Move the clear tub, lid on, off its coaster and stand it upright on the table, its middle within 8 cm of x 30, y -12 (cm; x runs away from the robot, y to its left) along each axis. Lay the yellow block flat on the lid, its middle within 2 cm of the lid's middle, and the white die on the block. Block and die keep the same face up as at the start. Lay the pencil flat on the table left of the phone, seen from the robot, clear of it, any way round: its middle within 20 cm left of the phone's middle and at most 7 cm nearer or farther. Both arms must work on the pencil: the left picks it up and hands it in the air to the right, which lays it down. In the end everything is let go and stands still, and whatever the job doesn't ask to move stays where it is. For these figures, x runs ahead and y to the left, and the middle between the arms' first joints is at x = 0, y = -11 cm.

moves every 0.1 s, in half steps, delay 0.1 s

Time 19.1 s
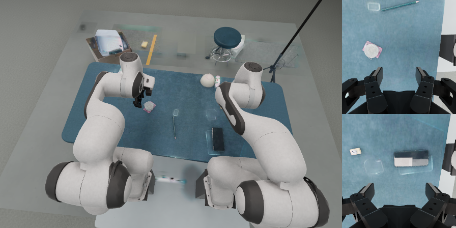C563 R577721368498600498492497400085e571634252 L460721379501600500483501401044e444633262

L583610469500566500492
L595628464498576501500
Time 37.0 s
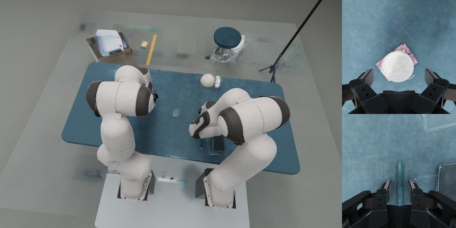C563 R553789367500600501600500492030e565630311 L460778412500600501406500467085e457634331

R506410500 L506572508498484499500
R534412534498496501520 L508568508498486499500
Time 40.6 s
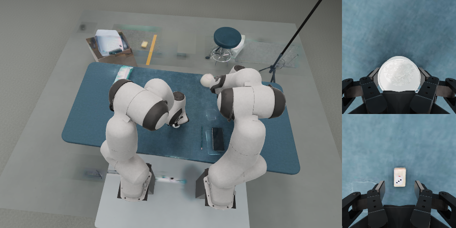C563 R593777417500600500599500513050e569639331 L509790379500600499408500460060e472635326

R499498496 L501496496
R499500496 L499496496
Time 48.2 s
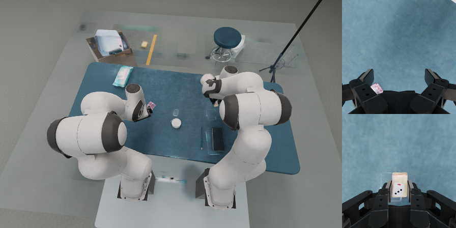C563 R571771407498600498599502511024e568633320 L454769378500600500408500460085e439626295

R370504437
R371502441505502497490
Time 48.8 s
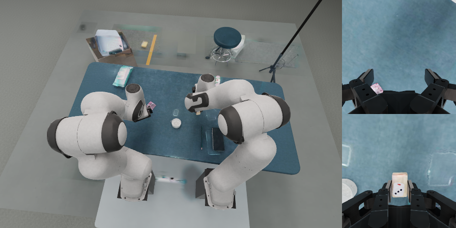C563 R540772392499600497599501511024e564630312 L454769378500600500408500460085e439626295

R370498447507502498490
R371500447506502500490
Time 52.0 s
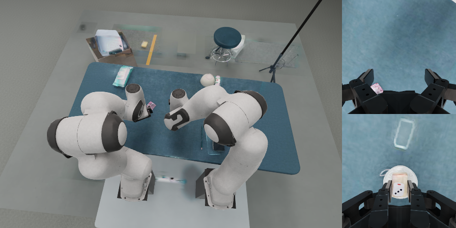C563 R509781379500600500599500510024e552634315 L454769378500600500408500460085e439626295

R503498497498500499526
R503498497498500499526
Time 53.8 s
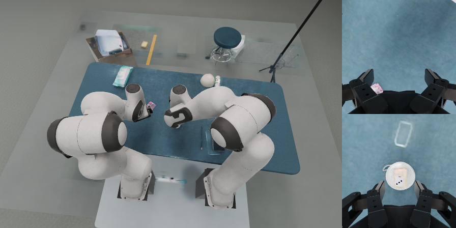C563 R509770378499600498600501510050e558630308 L454769378500600500408500460085e439626295

R505438505
R507470506
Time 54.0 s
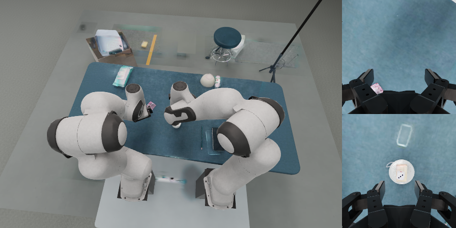C563 R509763378498600498599502510050e562628304 L454769378500600500408500460085e439626295

R509492507504500495500
R509506507504500495500
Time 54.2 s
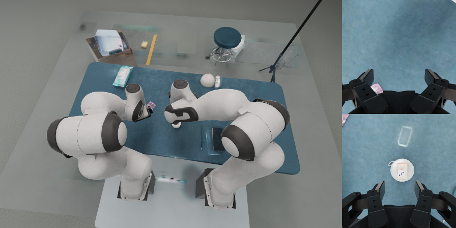C563 R509761378497600499599503510050e563628302 L454769378500600500408500460085e439626295

R509510507502500494500
R509510507502498494500
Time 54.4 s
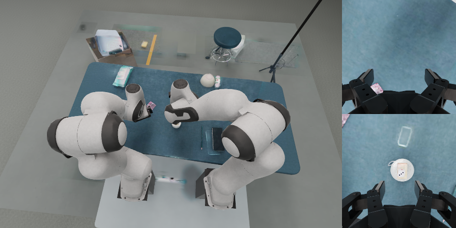C563 R509761378498600499599503510050e563628302 L454769378500600500408500460085e439626295

R509510507502498494500
R506510508
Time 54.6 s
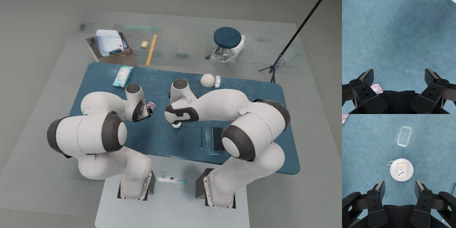C563 R509761378499600499599501510050e563628302 L454769378500600500408500460085e439626295

R505508505
R503508505
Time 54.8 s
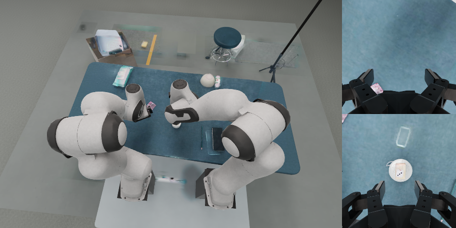C563 R510762378500600499599500511050e563628302 L454769378500600500408500460085e439626295

R500506506
R500502506
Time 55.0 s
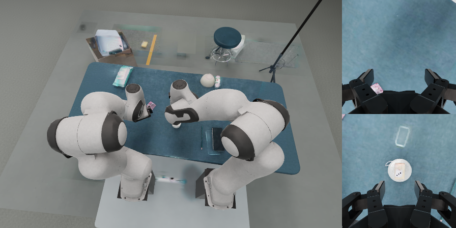C563 R510762378500600499599500511050e563628302 L454769378500600500408500460085e439626295

R498500508
R498498508
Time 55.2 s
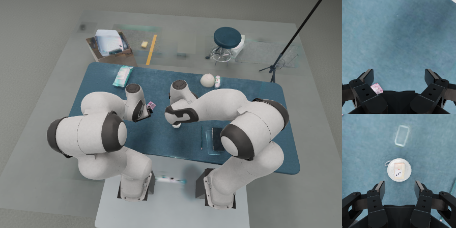C563 R510763378500600499599500511050e563628303 L454769378500600500408500460085e439626295

R498498508
R498498506
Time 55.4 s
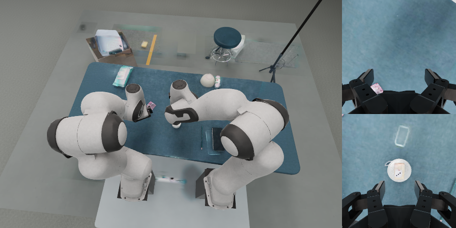C563 R510762379500600499599500510050e563628303 L454769378500600500408500460085e439626295

R499500504
hold
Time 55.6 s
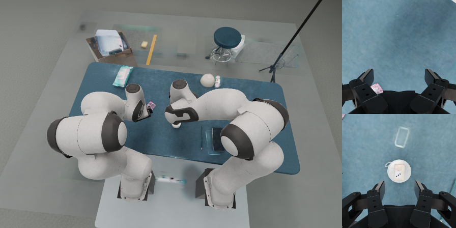C563 R510762379500600499599500510050e563628303 L454769378500600500408500460085e439626295

hold
hold
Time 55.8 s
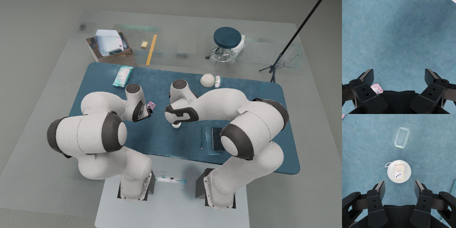C563 R510762379500600499599500510050e563628303 L454769378500600500408500460085e439626295

hold
hold
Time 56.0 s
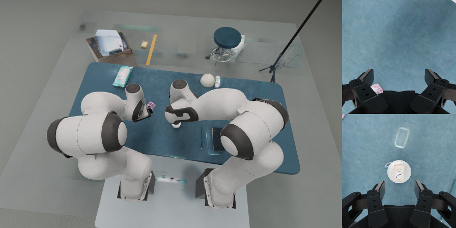C563 R510762379500600499599500510050e562628303 L454769378500600500408500460085e439626295

hold
hold
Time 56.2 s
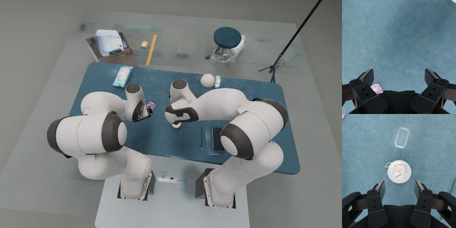C563 R510762379500600499599500510050e562628303 L454769378500600500408500460085e439626295

hold
hold
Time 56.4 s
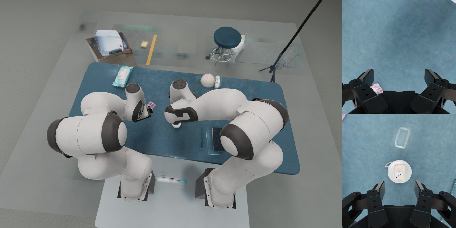C563 R510762379500600499599500510050e562628303 L454769378500600500408500460085e439626295

hold
hold
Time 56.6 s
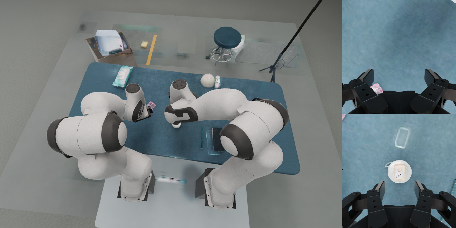C563 R510762379500600499599500510050e562628303 L454769378500600500408500460085e439626295

hold
hold
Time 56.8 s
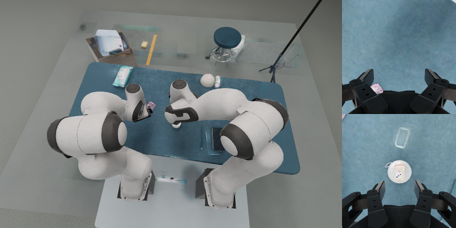C563 R510762379500600499599500510050e562628303 L454769378500600500408500460085e439626295

done
